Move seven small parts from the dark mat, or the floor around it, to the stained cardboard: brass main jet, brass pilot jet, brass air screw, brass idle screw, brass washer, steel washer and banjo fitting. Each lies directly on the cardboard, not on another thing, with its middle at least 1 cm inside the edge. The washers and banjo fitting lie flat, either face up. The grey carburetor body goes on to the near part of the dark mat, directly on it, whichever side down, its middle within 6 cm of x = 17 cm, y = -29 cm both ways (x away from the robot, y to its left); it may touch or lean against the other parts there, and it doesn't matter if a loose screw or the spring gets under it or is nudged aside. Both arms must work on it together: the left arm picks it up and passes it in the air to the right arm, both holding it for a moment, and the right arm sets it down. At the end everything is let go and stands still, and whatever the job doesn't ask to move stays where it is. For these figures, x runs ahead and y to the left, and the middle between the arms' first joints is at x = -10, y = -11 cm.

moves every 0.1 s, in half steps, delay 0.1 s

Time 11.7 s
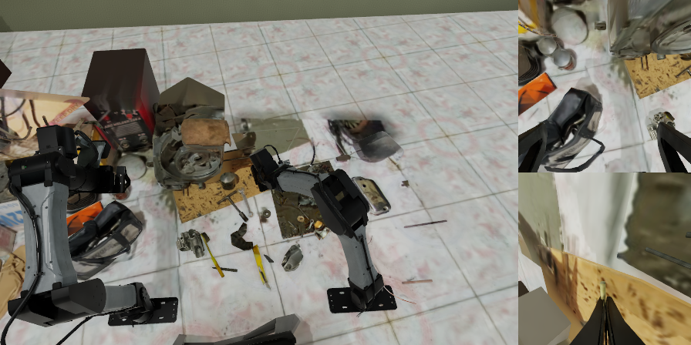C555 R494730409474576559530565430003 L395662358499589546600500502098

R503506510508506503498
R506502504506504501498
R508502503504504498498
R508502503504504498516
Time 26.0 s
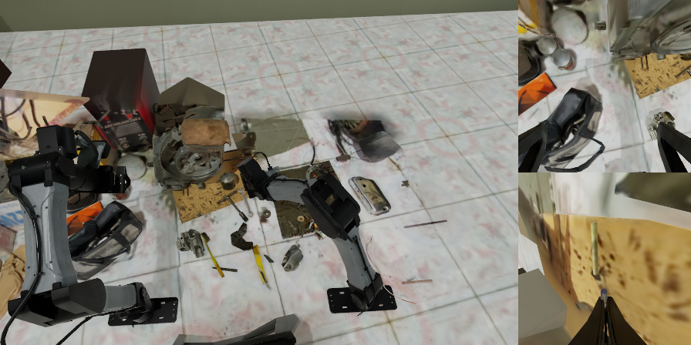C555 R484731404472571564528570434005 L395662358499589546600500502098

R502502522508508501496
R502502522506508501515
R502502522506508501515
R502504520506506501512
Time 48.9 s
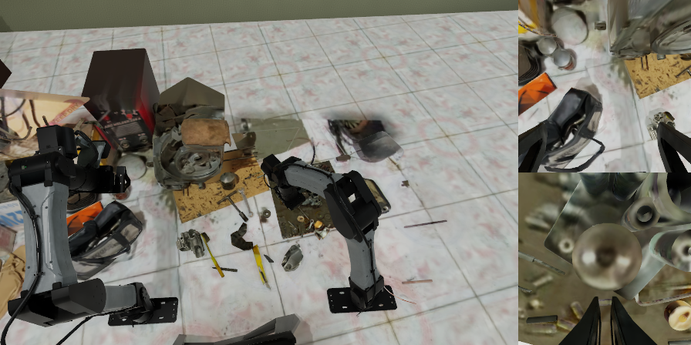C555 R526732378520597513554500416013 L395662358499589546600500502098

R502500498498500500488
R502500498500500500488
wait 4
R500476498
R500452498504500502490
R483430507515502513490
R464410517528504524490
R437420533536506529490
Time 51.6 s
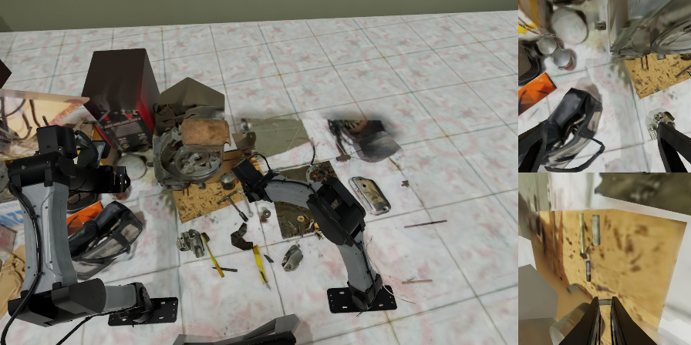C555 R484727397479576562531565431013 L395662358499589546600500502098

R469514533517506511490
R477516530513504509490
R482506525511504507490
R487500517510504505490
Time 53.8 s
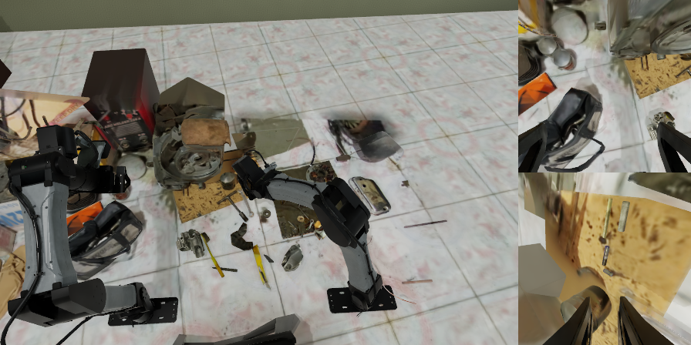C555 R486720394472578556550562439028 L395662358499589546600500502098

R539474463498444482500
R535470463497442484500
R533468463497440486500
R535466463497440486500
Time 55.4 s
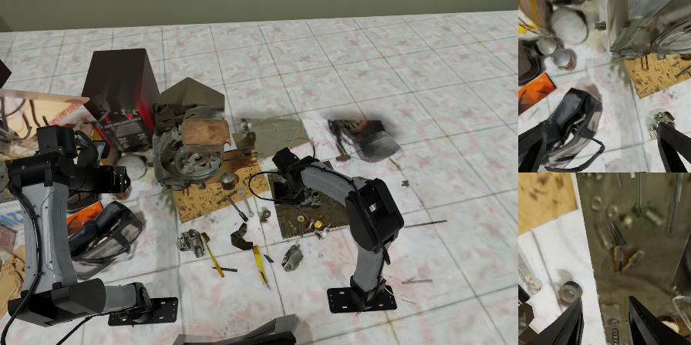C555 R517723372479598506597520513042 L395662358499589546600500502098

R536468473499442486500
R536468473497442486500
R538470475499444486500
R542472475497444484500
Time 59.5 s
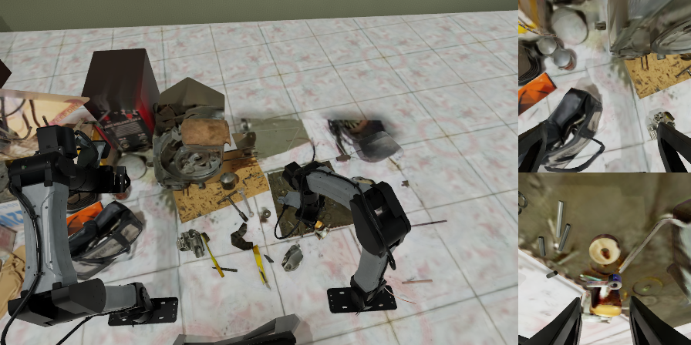C555 R542727356517598491547500588044 L395662358499589546600500502098

R496526500509490517500
R492520503507492515500
R489514507505494510500
R487510509503496508500
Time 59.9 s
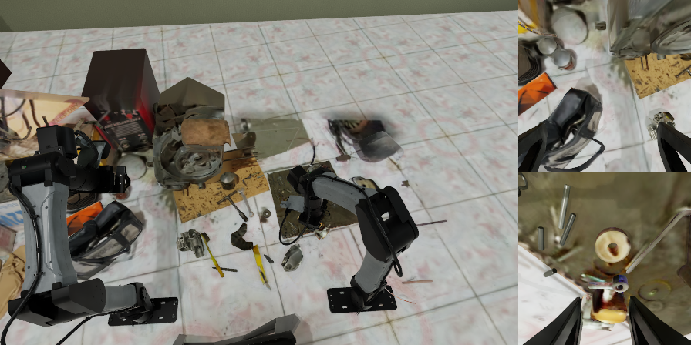C555 R543729356513599495543499590043 L395662358499589546600500502098

R492508505501498506500
R494508503
R494508501
R494508501
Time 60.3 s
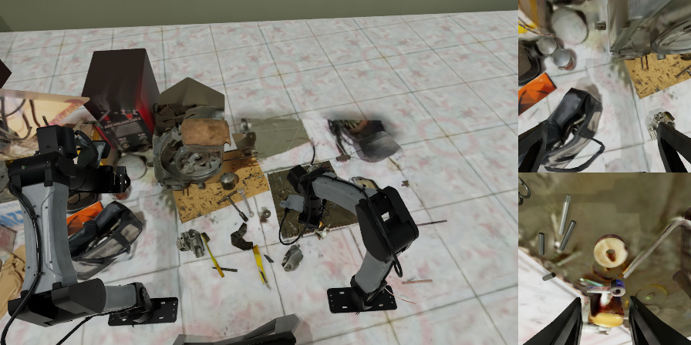C555 R542729356512599495542499591043 L395662358499589546600500502098

R494508501
R494508501
R494508501
R496508500
R498506498
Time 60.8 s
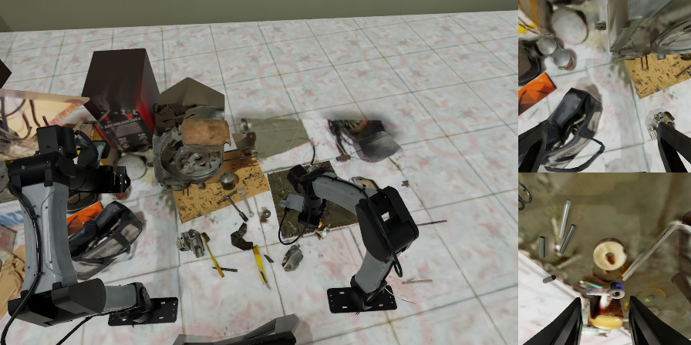C555 R542729357511599496542499591043 L395662358499589546600500502098

R500506498
R500504498
R502504498
R502504498
R502504498
R500504496
R500504496
R500504496
R502504498
R502504498
R500502498
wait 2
R502508496
R503514494
R503516494
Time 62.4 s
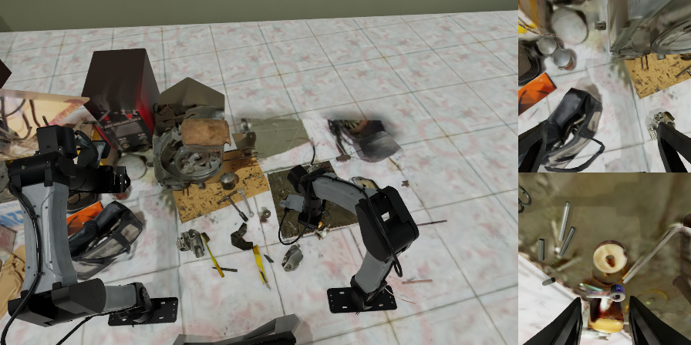C555 R542730356510599496542500591043 L395662358499589546600500502098

R502516496
R500518500
R500516500
R500520500
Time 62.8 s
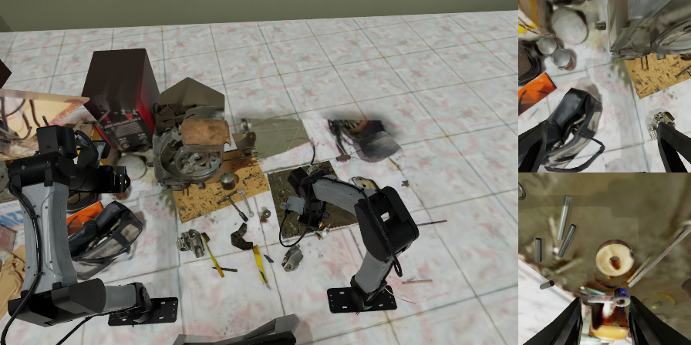C555 R542732356510599496542500591043 L395662358499589546600500502098

R500522500
R500526500
R500528500
R500530498
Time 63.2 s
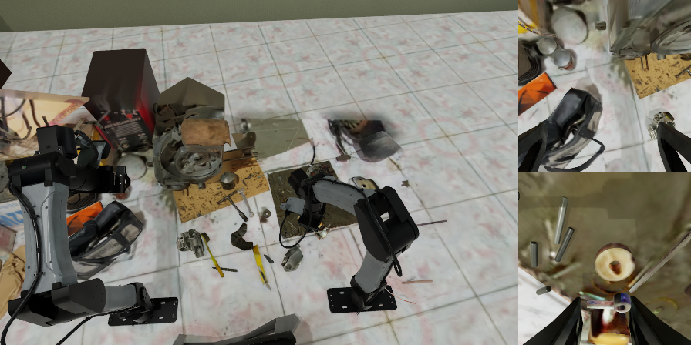C555 R542733356509599497542499591043 L395662358499589546600500502098

R500500500500500500500
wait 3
R498502502500500500460
R498502502500500500460
R500502500500500500466
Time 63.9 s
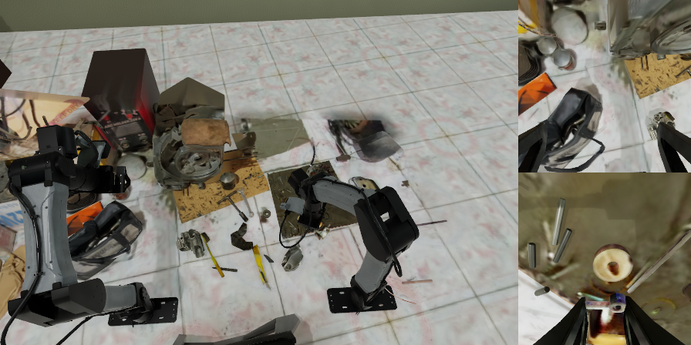C555 R542733356509600497542499591035 L395662358499589546600500502098

R500502500500500500466
R500502500500500500466
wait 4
R500482498500502500490
R500462498500504502490
R500446500499520508490
R498430502501534514490
R489434509501546516490
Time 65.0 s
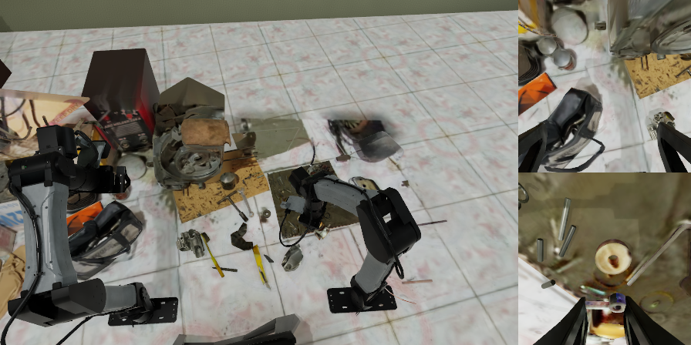C555 R542729356507600497545500589035 L395662358499589546600500502098

R483446509498550518490
R470464518496554518490
R462474525496554520490
R453480534496556520490
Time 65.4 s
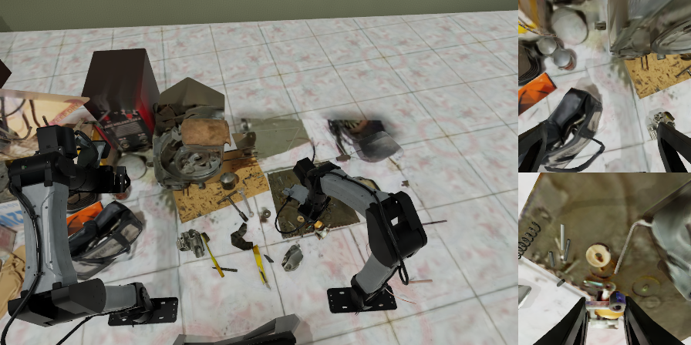C555 R539723359497600498564503577035 L395662358499589546600500502098

R448490540494556520490
R448498542494558520490
R448498546496558522490
R446494550500558522490
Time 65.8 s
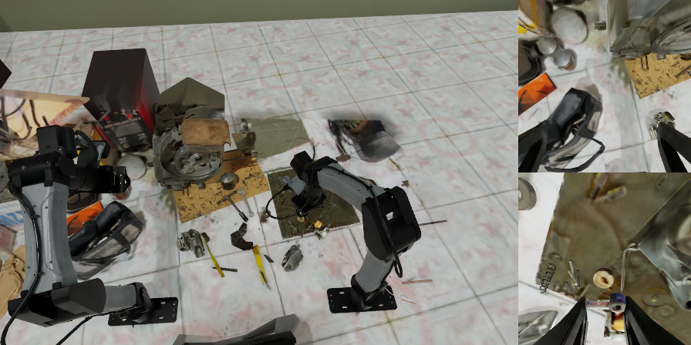C555 R532722364487599497582512556035 L395662358499589546600500502098

R443492555502558522490
R441492557502558522490
R443494559502558524490
R441494559502558524490
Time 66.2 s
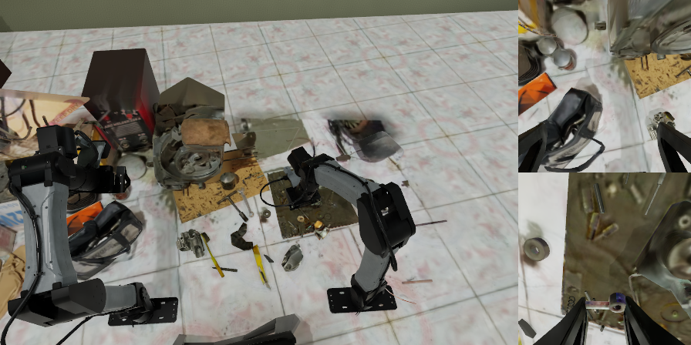C555 R526722370478598502593520532035 L395662358499589546600500502098

R439492559502558524490
R439490559502558524490
R439490557504556524490
R441490555504556524490
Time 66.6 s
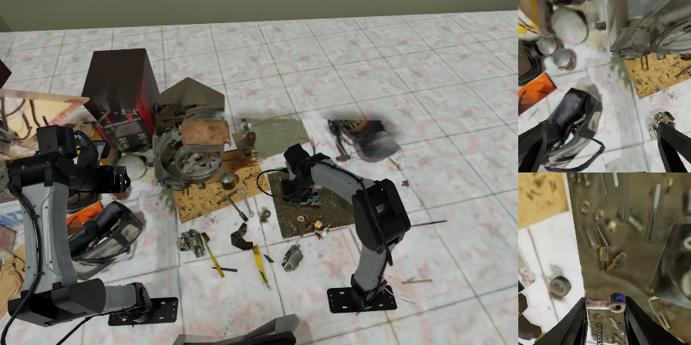C555 R519722376470595508595529506035 L395662358499589546600500502098

R443490557504556524490
R443492557504558524490
R445492558504558522490
R445490558504558522490
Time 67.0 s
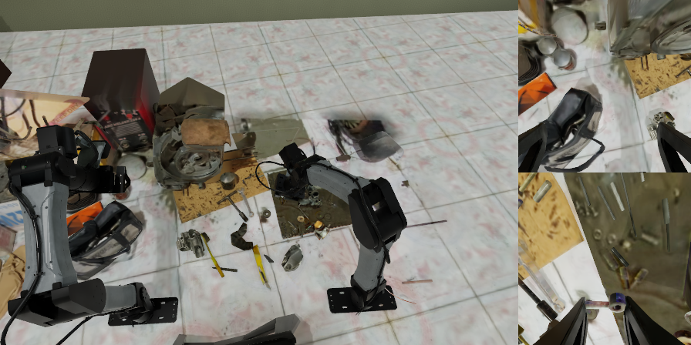C555 R514722380465593516592537485035 L395662358499589546600500502098

R447490560506558523490
R449488562508558523490
R450486566508560523490
R452486566508560523490
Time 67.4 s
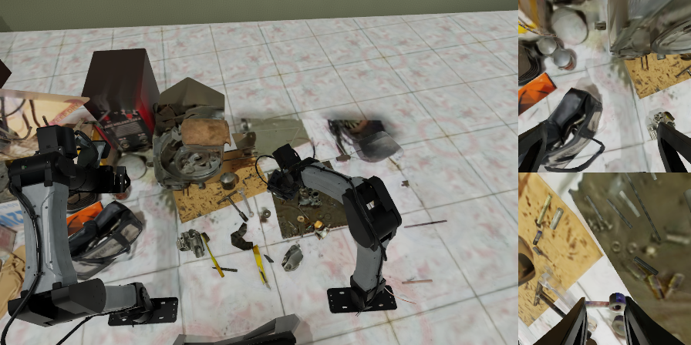C555 R506723385462589525579546459035 L395662358499589546600500502098

R452486566508560521490
R452486566510560521490
R452484566510560521490
R452484566510562523490
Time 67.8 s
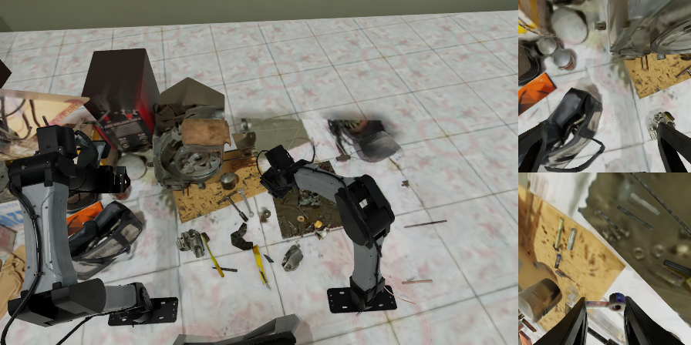C555 R500723391462586534562551440035 L395662358499589546600500502098

R454482568510562523490
R458488565510560521490
R463494561510556521490
R472506552511542515490
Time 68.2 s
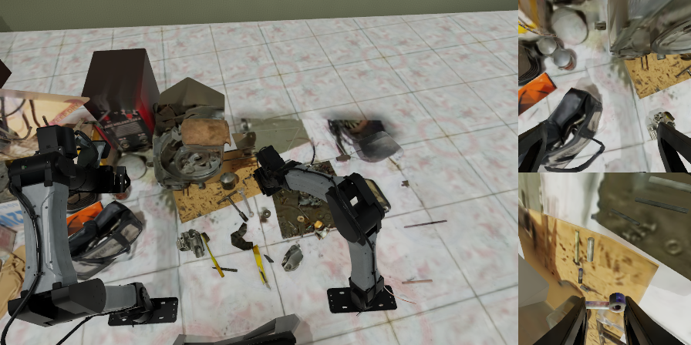C555 R495723396465583543543555429035 L395662358499589546600500502098

R478516544509528509490
R482520541509518507490
R485522537512512505490
R485508533512508505490
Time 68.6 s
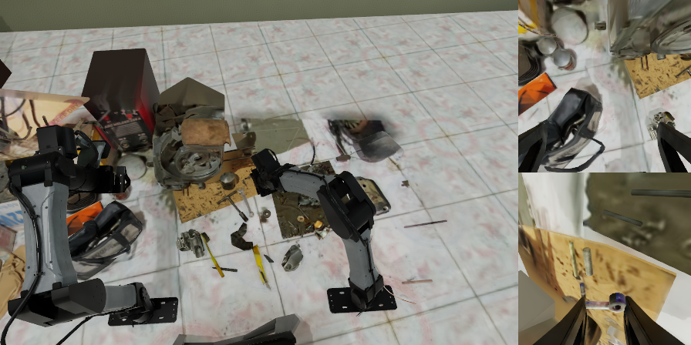C555 R493729399467582547532556424035 L395662358499589546600500502098

R488500527512508503490
R492502521508506501490
R494502520508506499490
R494502518508506499514
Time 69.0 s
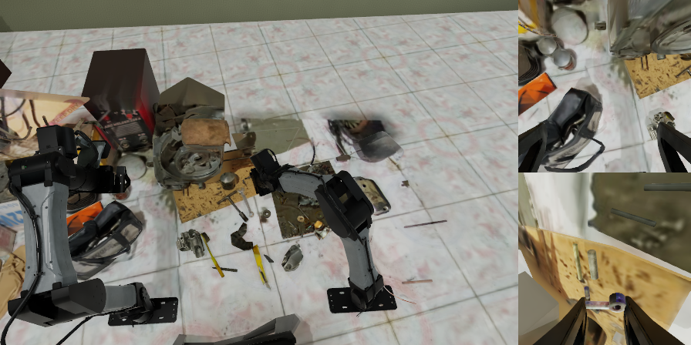C555 R492729400466581548531558424035 L395662358499589546600500502098

R494502518506506499511
R494502518506506499510
R499508512504504498500
R499508510504504498500
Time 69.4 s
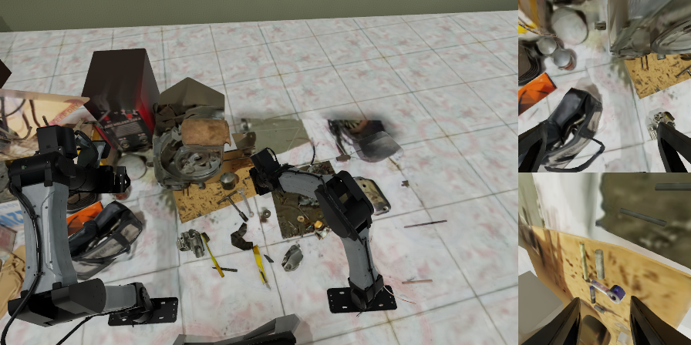C555 R492728401466580550530559425045 L395662358499589546600500502098

R499510510502506496500
R499488512504506498500
R497466512504504498500
R502436502502504496500
R506408497501502494500
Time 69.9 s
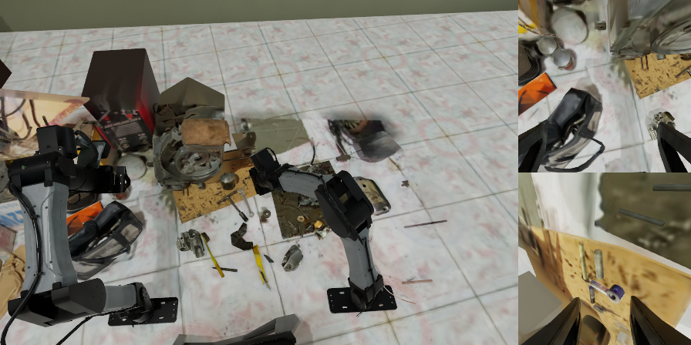C555 R492728401467581549530558425045 L395662358499589546600500502098

R526408476495496490500
R544416458491488485500
R541442461491488485500
R548472454487486483500
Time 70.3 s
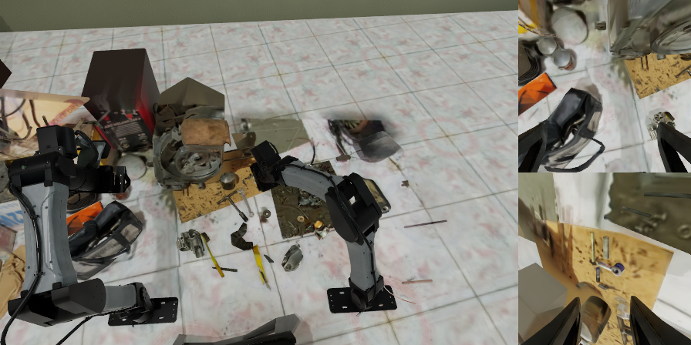C555 R495716396469584543536553423045 L395662358499589546600500502098

R559496449486486481500
R565500441484484479500
R572500434484482479500
R572498436484482479500
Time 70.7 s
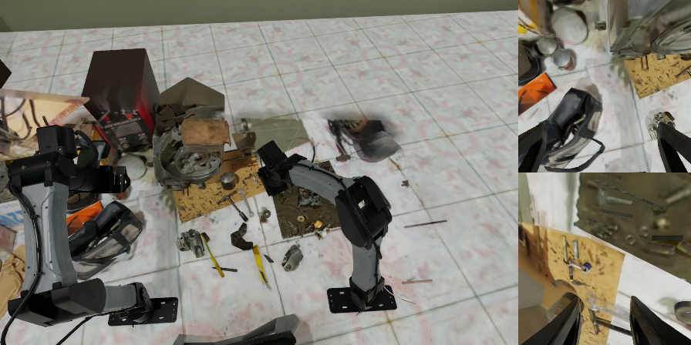C555 R503718389473590534545543422045 L395662358499589546600500502098

R570500438484482479500
R570502436482480478500
R572504434480478476500
R563502441482480478500
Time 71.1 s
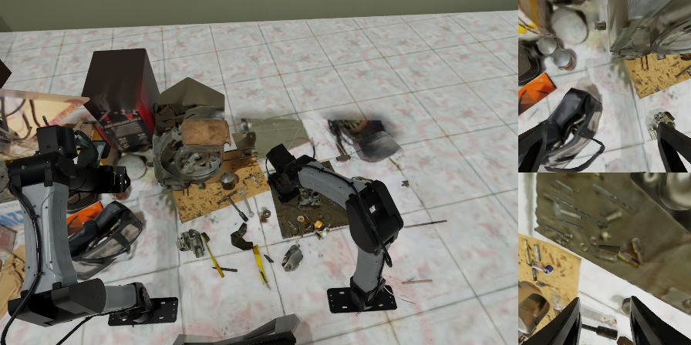C555 R514719378481596521557529423045 L395662358499589546600500502098

R565502439480480476500
R568502437480478476500
R565502439480480478500
R561504445482482478500
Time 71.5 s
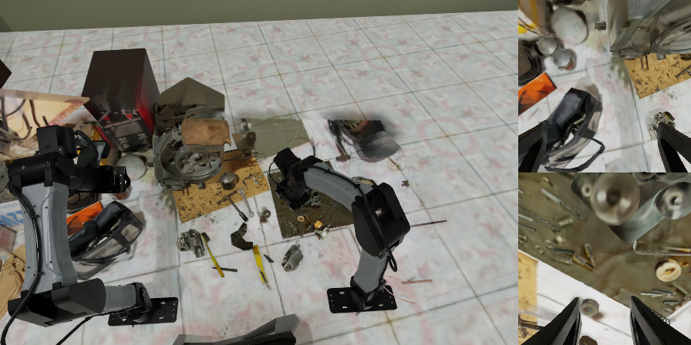C555 R523721370489599510566515426045 L395662358499589546600500502098

R552504452484484481500
R546506460486484481500
R543504466487486483500
R536500475491490485500
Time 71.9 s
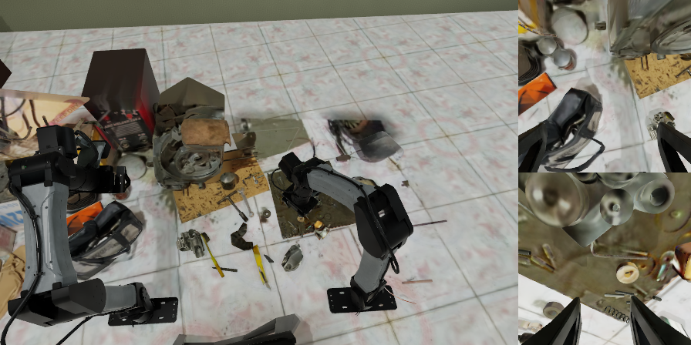C555 R528722364494600502571505430045 L395662358499589546600500502098

R530504482495494488500
R525506488499496490500
R521510492501498492500
R518510498503500492500
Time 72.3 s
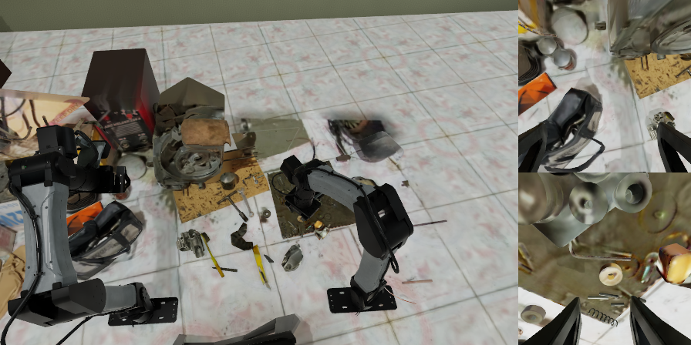C555 R530724361497600497574500432045 L395662358499589546600500502098

R516508503506500495500
R513508507506500495500
R511504507506500495500
R509496511508500497500
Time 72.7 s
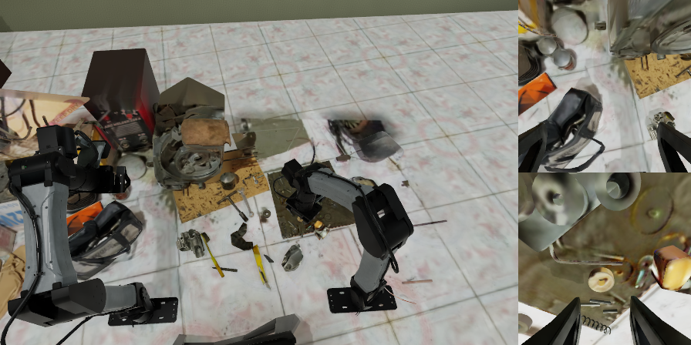C555 R532727360498600496574499433045 L395662358499589546600500502098

R509494511506500495500
R511494509506500495500
R511492509506500495500
R511492509506500495500
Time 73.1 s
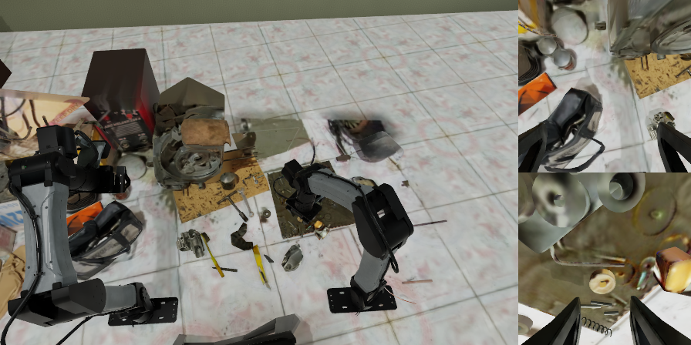C555 R531727360497600496574499433045 L395662358499589546600500502098

R511492509506500495500
R511492509506500495500
R509492507504500496500
R508494505
R508494505
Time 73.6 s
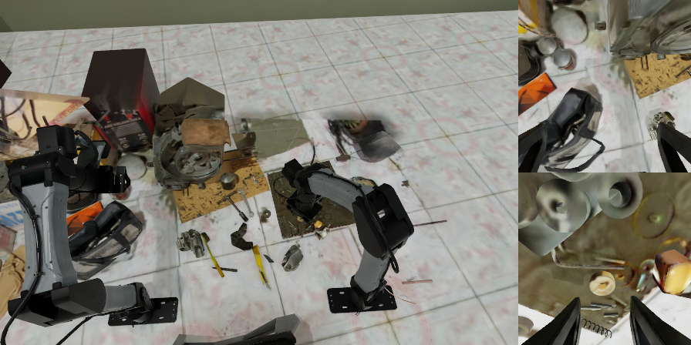C555 R532727360498600497574499433045 L395662358499589546600500502098

R506494504
R506494504
R506494504
R506494504
R506494504
R506494504
R504494502
R504496502
hold
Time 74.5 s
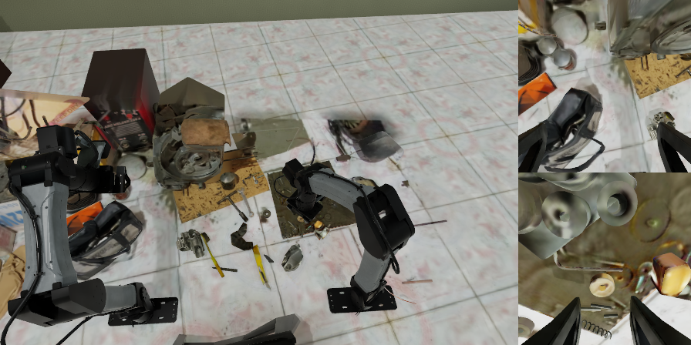C555 R533727361499600498574500433045 L395662358499589546600500502098

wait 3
R498504498
R498510498
R498516498
R498522498
R498522498
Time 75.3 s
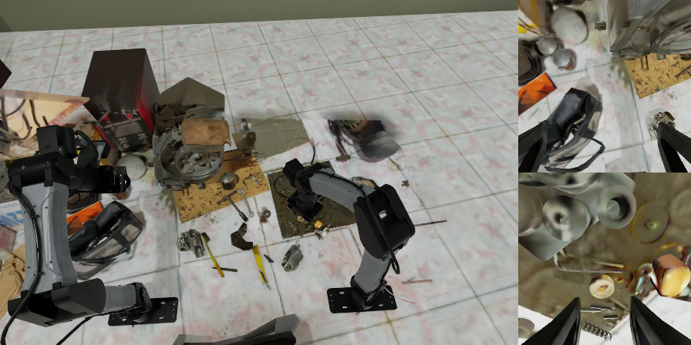C555 R533727361499600499574500433045 L395662358499589546600500502098

R498524500
R498528502
R498528500
R498530500
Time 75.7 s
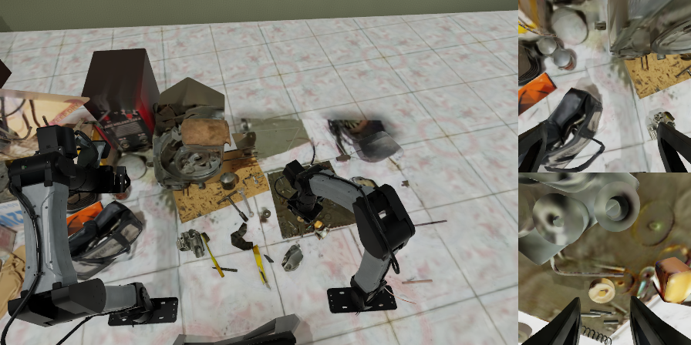C555 R533729361499600500574501433045 L395662358499589546600500502098

R498534498
R500534498
R500536496
R500538498
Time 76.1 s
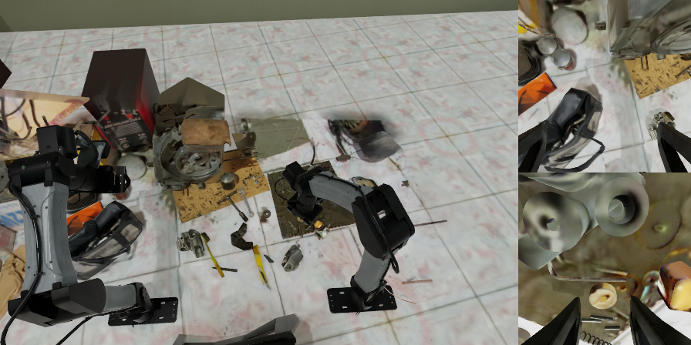C555 R533731361498600500574502433045 L395662358499589546600500502098

R500538498
R500540498
R500538498
R500538496
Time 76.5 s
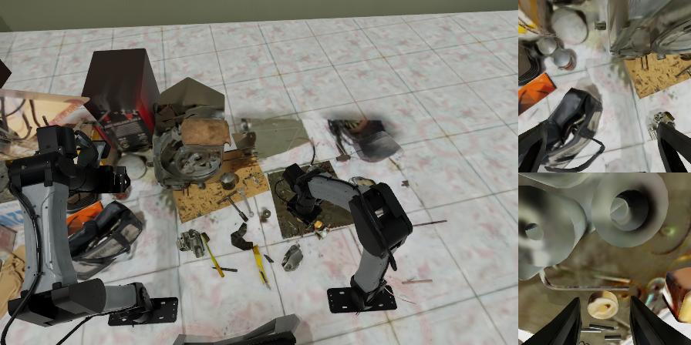C555 R533733361498600500574501433045 L395662358499589546600500502098

R500500500500500500500
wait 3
R498502502500500500460
R498502502500500500460
R498502502500500500476
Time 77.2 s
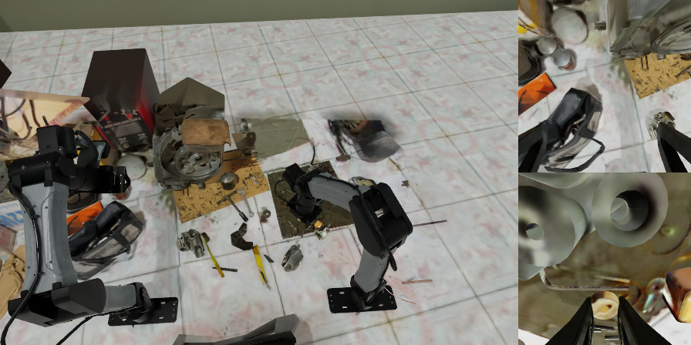C555 R533733361498600500574501433024 L395662358499589546600500502098

R498502502500500500477
R498502502500500500477
R500502502500500500477
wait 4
R498480502
R498458502502502502490
R481434514509510507490
R464416523515520511490
R445434535517524511490
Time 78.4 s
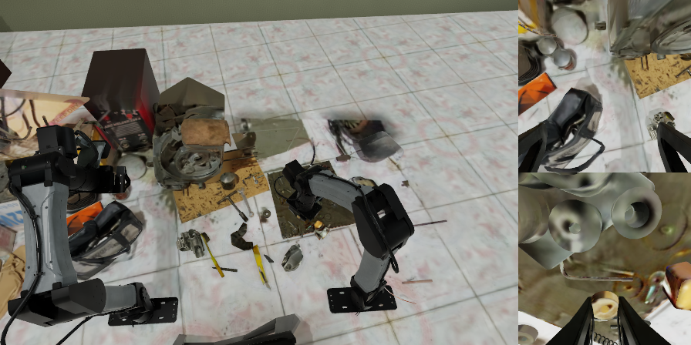C555 R531726364496600505572507431024 L395662358499589546600500502098

R431462538515526511490
R427490538511524509490
R426510542509526509490
R424514550511526509490
